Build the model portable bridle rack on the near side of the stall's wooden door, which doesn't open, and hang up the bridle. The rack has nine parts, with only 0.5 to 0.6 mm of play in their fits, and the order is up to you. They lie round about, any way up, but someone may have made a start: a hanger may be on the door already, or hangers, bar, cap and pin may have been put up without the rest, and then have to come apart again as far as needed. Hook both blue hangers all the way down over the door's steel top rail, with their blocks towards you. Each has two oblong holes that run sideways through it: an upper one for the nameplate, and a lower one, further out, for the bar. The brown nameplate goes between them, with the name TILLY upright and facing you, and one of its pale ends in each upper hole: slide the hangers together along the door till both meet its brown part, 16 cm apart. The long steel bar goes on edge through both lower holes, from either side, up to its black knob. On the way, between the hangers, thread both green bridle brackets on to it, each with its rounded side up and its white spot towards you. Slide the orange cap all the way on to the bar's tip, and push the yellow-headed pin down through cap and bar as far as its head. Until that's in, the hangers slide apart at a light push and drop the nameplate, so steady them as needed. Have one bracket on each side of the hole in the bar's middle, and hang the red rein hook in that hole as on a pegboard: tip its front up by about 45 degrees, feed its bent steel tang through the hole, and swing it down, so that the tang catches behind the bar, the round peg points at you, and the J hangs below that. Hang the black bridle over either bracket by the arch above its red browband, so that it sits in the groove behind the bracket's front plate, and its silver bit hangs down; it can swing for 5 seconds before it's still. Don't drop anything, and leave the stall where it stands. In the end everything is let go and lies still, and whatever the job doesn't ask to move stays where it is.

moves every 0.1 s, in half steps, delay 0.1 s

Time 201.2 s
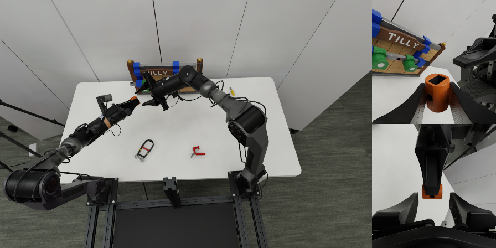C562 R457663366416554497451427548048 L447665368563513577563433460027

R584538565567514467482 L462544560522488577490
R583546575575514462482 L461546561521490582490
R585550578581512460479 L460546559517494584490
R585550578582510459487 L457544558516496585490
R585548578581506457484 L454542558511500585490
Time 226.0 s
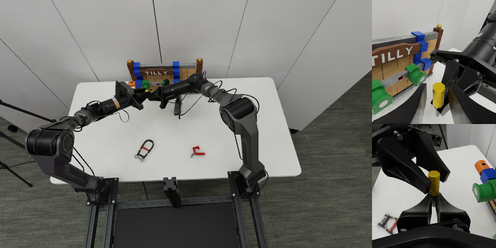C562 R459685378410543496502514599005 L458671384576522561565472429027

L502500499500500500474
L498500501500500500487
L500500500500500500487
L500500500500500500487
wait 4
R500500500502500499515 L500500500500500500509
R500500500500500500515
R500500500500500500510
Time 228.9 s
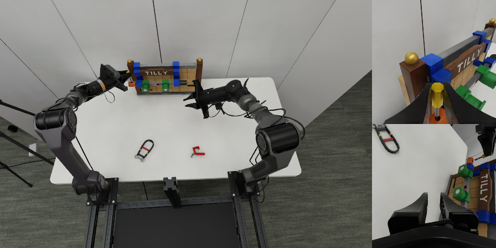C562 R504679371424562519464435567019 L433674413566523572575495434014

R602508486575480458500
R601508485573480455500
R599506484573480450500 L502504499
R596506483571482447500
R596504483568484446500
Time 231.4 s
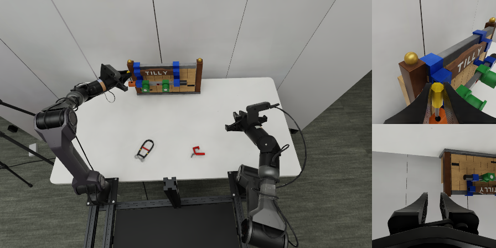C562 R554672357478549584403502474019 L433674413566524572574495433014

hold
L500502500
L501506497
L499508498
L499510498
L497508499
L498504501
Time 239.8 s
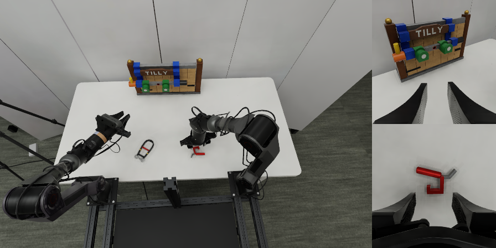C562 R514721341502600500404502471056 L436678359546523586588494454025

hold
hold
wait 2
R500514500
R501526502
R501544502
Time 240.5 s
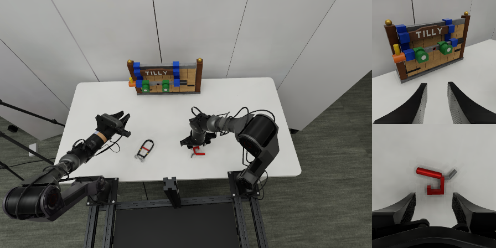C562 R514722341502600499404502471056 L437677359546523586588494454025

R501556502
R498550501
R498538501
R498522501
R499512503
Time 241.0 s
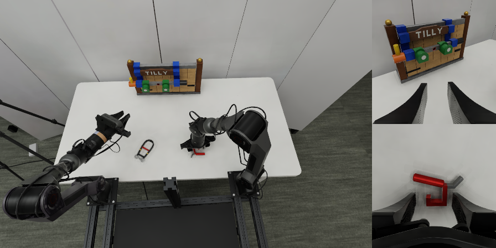C562 R514731341503600499404503471056 L437677359546523586588495454025

R500506500503500501488
R500504500501500502488
R500502500501500502494
hold
hold
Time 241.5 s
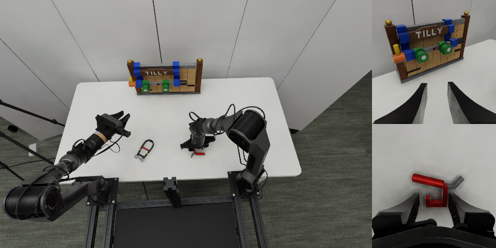C562 R514731341503600499404503472045 L437677359546523586588495454025

hold
R500500500501500502460
R500500500500500500460
R500500500500500500469
R500500500500500500469
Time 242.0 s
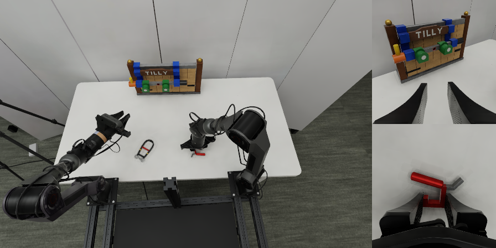C562 R514732341503600500404502471032 L437677359546523586588495454025

R500500500500500500469
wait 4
R501486502 L509488520496496497504
R500472504500504500490 L517478539491494496500
R489454513497518506490 L535462563481486490518
R478440522495532512490 L549454576471480484516
R459434534488552520490 L559450577460476481513
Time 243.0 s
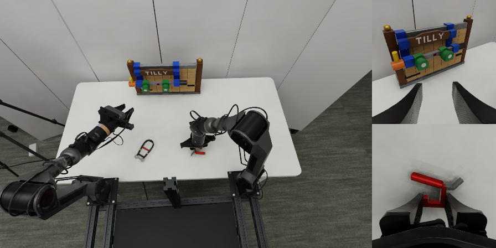C562 R514728342501600500403501475032 L441672366544525586590491456040

R448436543483568528490 L563450572452476479506
R441436549479576532490 L566454564444478478500
R437434551476578534490 L565458560442478478500
R438432553472576536490 L558474546447486479500
R438434553469576538490 L552486531454494482500
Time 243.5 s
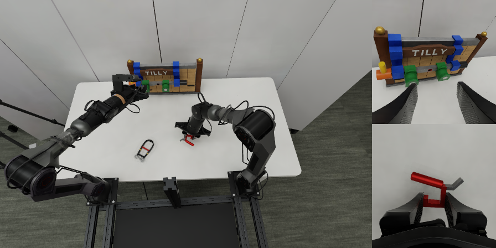C562 R504717351479598494404481522032 L453660384534546582592468479049

R439436555466574537490 L534498511470500492500
R439434555464572538490 L520504498485502497500
R437432556461570540490 L509504492493502499500
R438430557459568541490 L507502492
R437426560455566543490 L507500492
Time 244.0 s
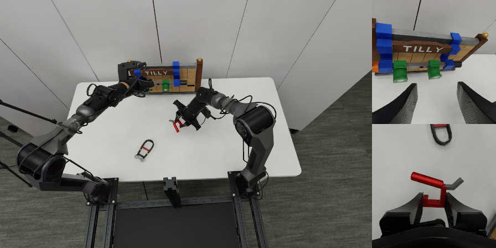C562 R493706362450586492436470571032 L457660388535556575591460487049

R438424562455564546490 L508500493
R440422565455560546490 L506498494
R441420567454560549490 L504498495
R442418569452558550490
R443416571450556551490
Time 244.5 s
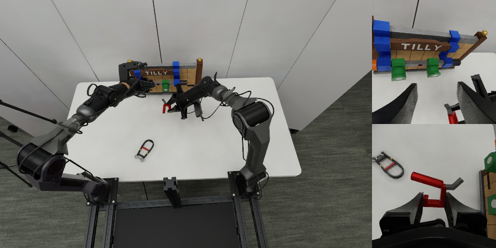C562 R480694374425566499483483597032 L458660387536557574591460487049

R444416572449554552490
R446414576450552553490
R455424567456544545490
R465434556464536538490
R477454533480520525490
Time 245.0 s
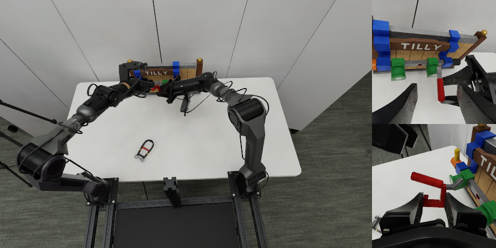C562 R469681386409541512520516597032 L458660387536557574591460486049

R489470518490510515490
R492480507495502507490
R495482503
R495482503
R496484500
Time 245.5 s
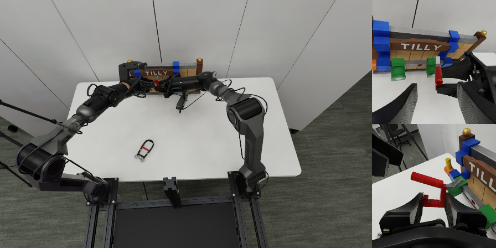C562 R467679390408536516525524594032 L458660387536557574591460486049

R496486500
R496490497
R498494497
R498498497
R498498497
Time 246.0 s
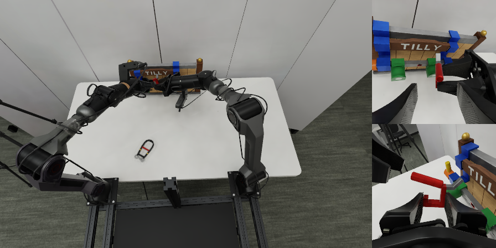C562 R466677390407535516525525594032 L458660387536557574591460486049

hold
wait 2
L504502507
L510506513
L514512522500502500500
L519518530
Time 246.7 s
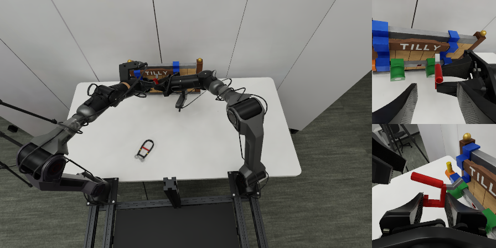C562 R466677390407534515525525594032 L459660388536557574591460486049

L520520535
L521518537
L517514530
L514510524
L509504516
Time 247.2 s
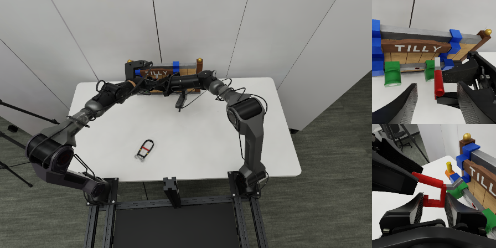C562 R466677390407534515525525594032 L462665393536558573591461486049

L506500510
L505500509501500497475
L505500509501500497475
L505498509501500497488
L504500507
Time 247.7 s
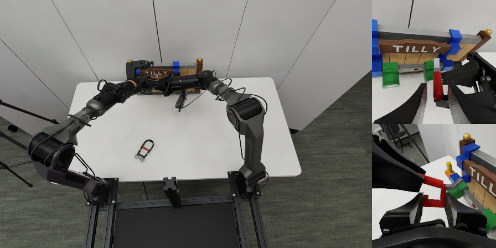C562 R466677390407534515525525594032 L462665393537558573591460486025

L501500506
L500500504
L499500503500500500475
L498500501500500500475
L500500500500500500489
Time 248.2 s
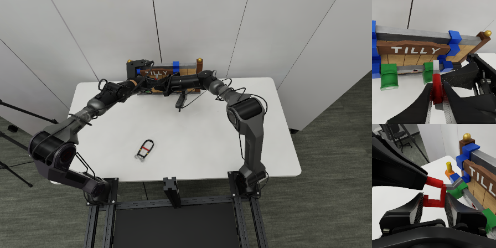C562 R466676390407534515525525594032 L463665394537557573590460486012

L500500500500500500490
L500498500500500500490
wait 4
R500502500502500499515
R500502500502500499515
R500502500502500499512
hold
hold
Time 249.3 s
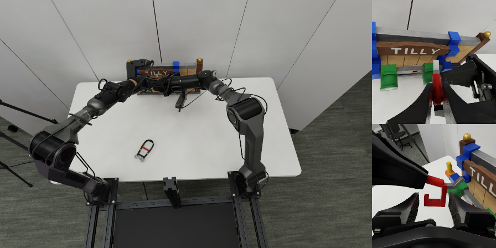C562 R466677390407534515524525594046 L463665395537557573590459486011

hold
R515496498
R530492497
R552486487505498497500
R571482483512496493500
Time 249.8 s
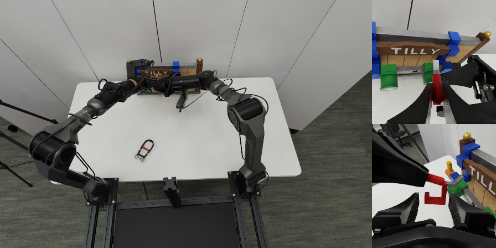C562 R468676389407535515524524594046 L463665395537557573590459486011

R581488477532492484500 L501516502491498508490
R585496471548486475500 L500530504480498513490
R584504467563482469500 L497552506466492526490
R585508464568478466500 L494568506455486534490
R585510464571478463500 L494580506453478542490
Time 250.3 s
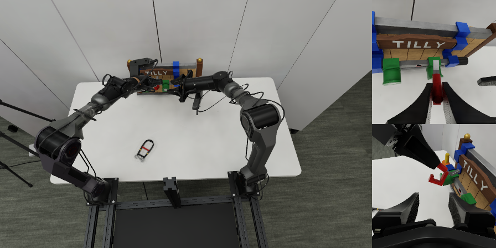C562 R484675385411542518518494598046 L463670396530569566594466492011

R584510467573478462500 L495584503453472547490
R586510470572480460500 L499576510463474541490
R588510474571480458500 L499564519471478534490
R588512474570480456500 L494542526484484520490
R588512474571480456500 L491524528492490511490
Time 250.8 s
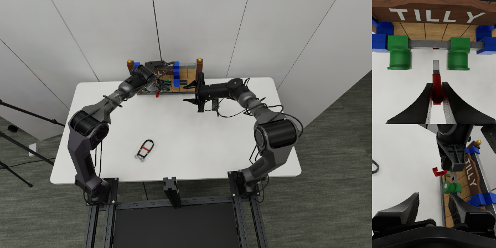C562 R502676378419553527493447584046 L464686399500589546599493513011

R587512475570480454500 L492508518498496505490
R587510475569480452500 L492500511
R588508476568480450500 L491498505
R588508476566480447500 L490498503
R585508475566480445500 L489500501
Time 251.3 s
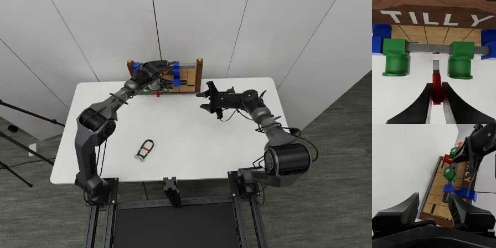C562 R519676372430559541461421547046 L464688401498590544599495515011

R585508475565480443500 L489500501
R582508475562482443500 L490500503
R580508476560484439500 L492500502
R579506477559484437500 L496500500
R579504477555486435500
